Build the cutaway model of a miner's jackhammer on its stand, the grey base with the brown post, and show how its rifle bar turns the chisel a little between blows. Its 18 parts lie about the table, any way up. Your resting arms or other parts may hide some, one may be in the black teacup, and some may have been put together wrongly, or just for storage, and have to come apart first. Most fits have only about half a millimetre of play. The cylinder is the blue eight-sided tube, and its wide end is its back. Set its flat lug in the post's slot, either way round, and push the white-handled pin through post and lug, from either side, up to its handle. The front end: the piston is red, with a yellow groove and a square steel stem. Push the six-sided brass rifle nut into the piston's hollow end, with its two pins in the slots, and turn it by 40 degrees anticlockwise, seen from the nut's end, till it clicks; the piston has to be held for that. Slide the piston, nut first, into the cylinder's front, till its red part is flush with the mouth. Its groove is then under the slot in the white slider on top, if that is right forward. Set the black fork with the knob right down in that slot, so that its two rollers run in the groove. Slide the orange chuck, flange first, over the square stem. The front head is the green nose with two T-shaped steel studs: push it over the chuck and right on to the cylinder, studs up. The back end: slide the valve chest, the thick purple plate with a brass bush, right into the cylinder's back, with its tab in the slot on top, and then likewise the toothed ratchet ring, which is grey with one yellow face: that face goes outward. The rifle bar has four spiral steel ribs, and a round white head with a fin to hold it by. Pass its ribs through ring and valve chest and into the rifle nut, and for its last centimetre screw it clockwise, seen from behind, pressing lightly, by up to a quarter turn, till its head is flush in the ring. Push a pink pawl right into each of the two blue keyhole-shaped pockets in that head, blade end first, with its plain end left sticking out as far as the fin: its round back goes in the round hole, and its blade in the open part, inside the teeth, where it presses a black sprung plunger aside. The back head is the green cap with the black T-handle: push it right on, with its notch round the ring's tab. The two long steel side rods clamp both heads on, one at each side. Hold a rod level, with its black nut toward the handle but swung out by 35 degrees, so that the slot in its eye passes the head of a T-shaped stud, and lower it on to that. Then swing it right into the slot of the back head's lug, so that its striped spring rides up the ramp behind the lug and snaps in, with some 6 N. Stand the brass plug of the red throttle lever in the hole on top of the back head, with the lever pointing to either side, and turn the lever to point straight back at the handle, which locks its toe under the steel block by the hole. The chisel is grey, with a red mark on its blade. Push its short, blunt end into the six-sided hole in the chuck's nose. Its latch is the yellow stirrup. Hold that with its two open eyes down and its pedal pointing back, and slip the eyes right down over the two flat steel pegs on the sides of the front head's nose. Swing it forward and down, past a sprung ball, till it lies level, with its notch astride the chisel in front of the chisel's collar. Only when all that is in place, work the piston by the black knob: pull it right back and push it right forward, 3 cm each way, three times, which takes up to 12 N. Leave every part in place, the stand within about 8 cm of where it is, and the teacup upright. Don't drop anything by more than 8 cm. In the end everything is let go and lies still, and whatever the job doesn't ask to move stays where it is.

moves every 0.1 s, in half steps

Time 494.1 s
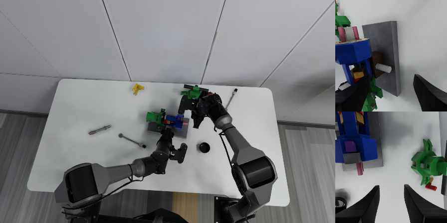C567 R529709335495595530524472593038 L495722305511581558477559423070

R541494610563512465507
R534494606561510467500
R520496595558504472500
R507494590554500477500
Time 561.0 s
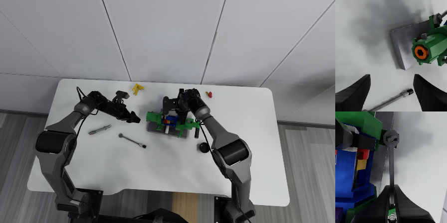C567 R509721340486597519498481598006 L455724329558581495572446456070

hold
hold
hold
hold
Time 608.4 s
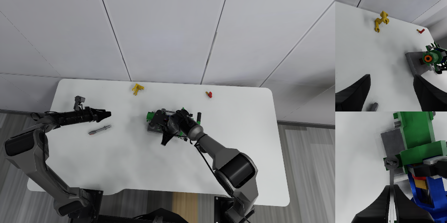C567 R496721312480598509541500591005 L423720336580548536560432457070

R501500506500472500495
R501500504500470500495
R501498506500470500495
R500498508502466500496
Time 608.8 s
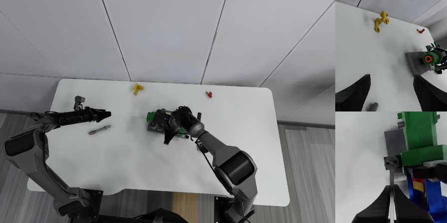C567 R496721313479598505531502595005 L423720336580548536560432457070

R502500509504466501496
R500500508504464499496
R499500506504470499496
R497498503504480501496
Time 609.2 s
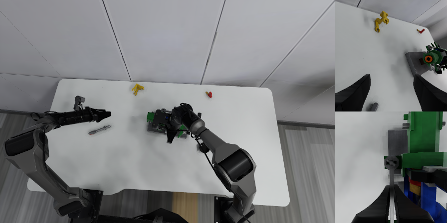C567 R497721315478598503518501598005 L423720336580548536560432457070

R498498502502488500495
R498500500502494500495
hold
hold
R500502498500498500518
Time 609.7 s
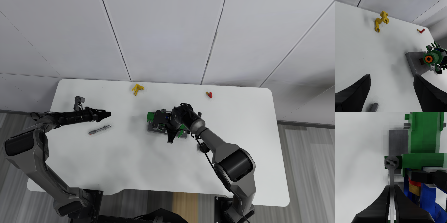C567 R497721315478598503516501599005 L423720336580548536560432457070

R502502498500500500518
R502502498500500500512
hold
hold
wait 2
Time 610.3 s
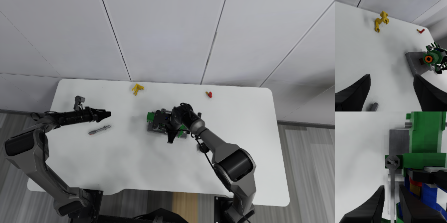C567 R497721315479598503515501599022 L423720336580548536560432457070

hold
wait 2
R507454495498508502500
R515408495497516503500
R510396494492536510500
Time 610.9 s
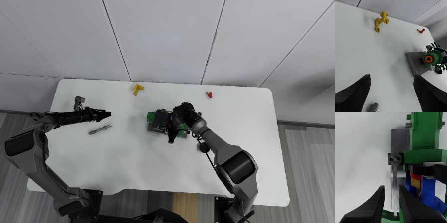C567 R498715313479598501519503598022 L423720336580548536560432457070

R502404498488554516500
R500432502483566521500
R499450504480570524500
R506462508478570524500
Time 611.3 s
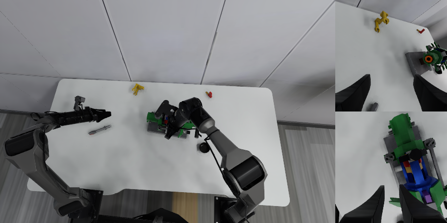C567 R499706313471596501550514585022 L423720336580548536560432457070

R512468509476570523500
R518476510476570523500
R520482513476570523500
R523484515476570523500
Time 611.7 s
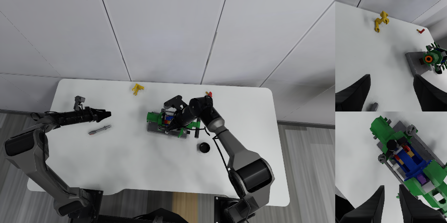C567 R503704314463593500576531557022 L423720336580548536560432457070

R524486520476570523500
R528488523476570523505
R531490525476570525505
R533490528478570526500
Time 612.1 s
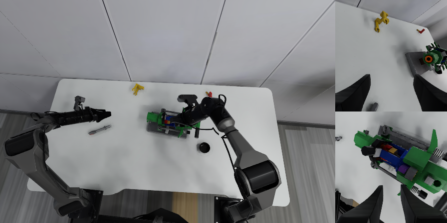C567 R508704316454589503587545519026 L423720336580548536560432457070

R535492528478568524500
R536492531478568524500
R538494531478568524500
R540494534476570525500
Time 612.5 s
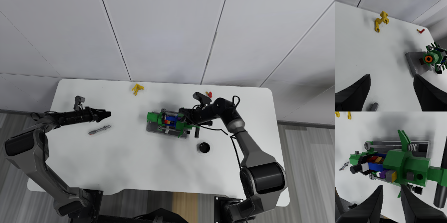C567 R514705320447584509582554479026 L423720336580548536560432457070

R542496534476570525500
R543496536478570526500
R545496539478568524500
R546498541478568524505
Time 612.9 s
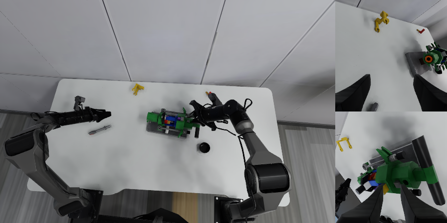C567 R521706324442580518560556443027 L423720336580548536560432457070

R546500541478568526505
R548504542478570526500
R550506544478570526500
R551510546477568528500
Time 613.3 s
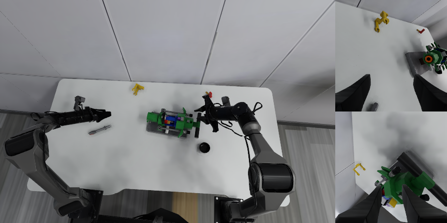C567 R529707330442576530527553420031 L423720336580548536560432457070

R553514547475568527500
R555520549475568529500
R556522552475568529500
R558524554477568530500
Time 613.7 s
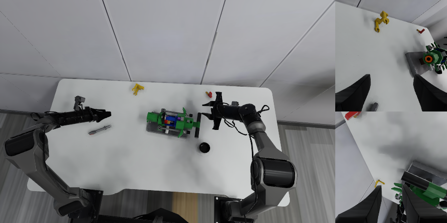C567 R537710337443573539494543410031 L423720336580548536560432457070

R557524556477568530500
R556528560477568530500
R558528562476568532500
R556530570478568532500
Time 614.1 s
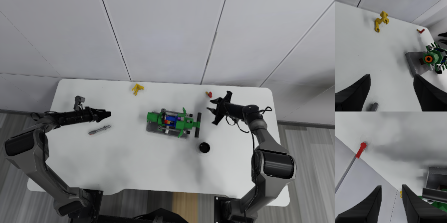C567 R546717346450571550451525416031 L423720336580548536560432457070

R555532576480568532500
R551540583480568534500
R548544587482568535500
R533528563488548524500
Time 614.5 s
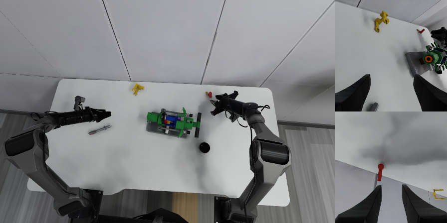C567 R554725358458570558422505437031 L423720336580548536560432457070

R519510535495526513500
R508496518501510506500
R505492513502506502500
R506492512
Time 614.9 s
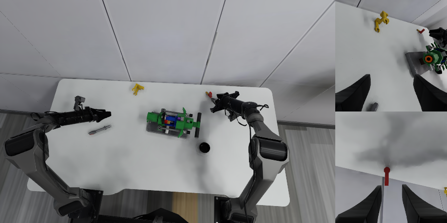C567 R555726360460570559418502442031 L423720336580548536560432457070

R504494509
R504494509
R504494509
R504494509
R504494509
R504494509
R503496507
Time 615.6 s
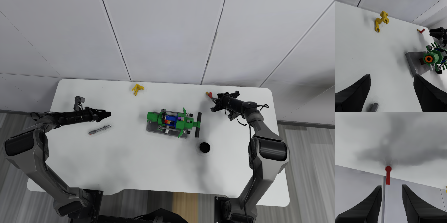C567 R555725361460570560418502443031 L423720336580548536560432457070

R501498504
hold
hold
hold
R494510517500504502489
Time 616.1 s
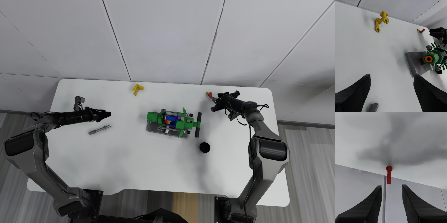C567 R556725361461569560417502444028 L423720336580548536560432457070

R487518532500508502490
R490516526498508500495
R484518525498508500500
R486516526498508500500
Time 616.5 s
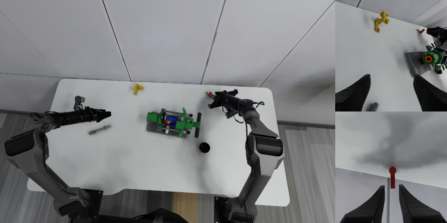C567 R554728366464570562414501448021 L423720336580548536560432457070

R488516526498506500500
R490512516
R492512510
R492512508
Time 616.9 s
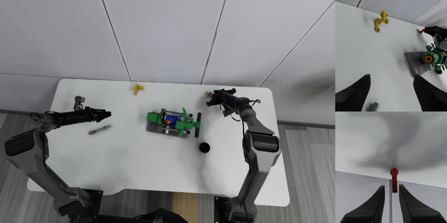C567 R553731369465570562413500451021 L423720336580548536560432457070

R492512510
R490512510
R490512510
R490512510
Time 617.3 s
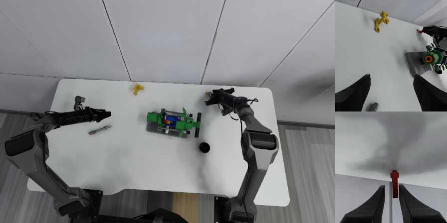C567 R552733371465570562413500451021 L423720336580548536560432457070

R492510506
R495504503
R496502499
hold
hold
R497500497
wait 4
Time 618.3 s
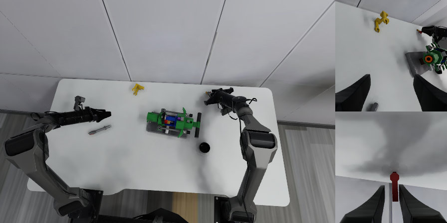C567 R552733372465570562413500451021 L423720336580548536560432457070

R498500500500500498479
R498500500500500498479
R500500500500500500493
R500500498500500500493
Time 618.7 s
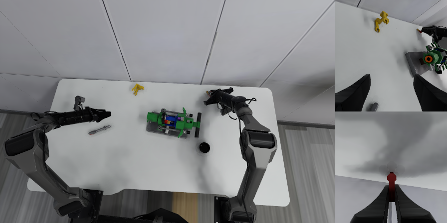C567 R552734372465570562413501451007 L423720336580548536560432457070

R500500498500500500493
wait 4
R494468492501494496493
R489436487502490492493
R471424473505470479493
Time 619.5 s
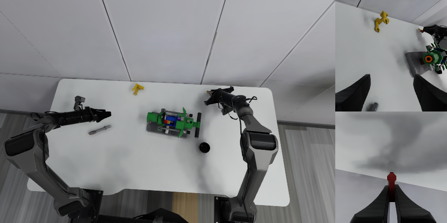C567 R551729371466571561415504448007 L423720336580548536560432457070

R456424459507454469493
R448440447507442459493
R450452440506440456493
R455460437504440454493
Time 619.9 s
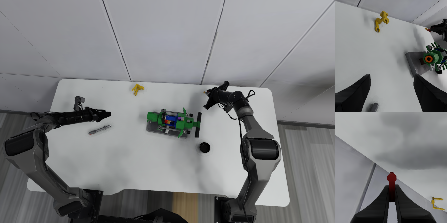C567 R544720364464575555434521428007 L423720336580548536560432457070

R459462435505440452493
R464466434507440450493
R467468435507440450493
R469470436507440450493
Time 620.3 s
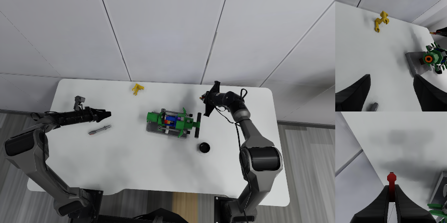C567 R537714352468584545474538411007 L423720336580548536560432457070

R471470438507440450493
R473472439507440450493
R477474439507440450493
R479474440507440450493
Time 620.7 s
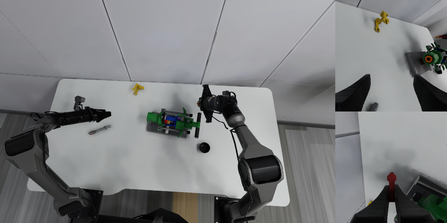C567 R532710342477589539516543411007 L423720336580548536560432457070

R481474440508440448493
R483474441508440448493
R484476443508442448493
R486478446509442449493
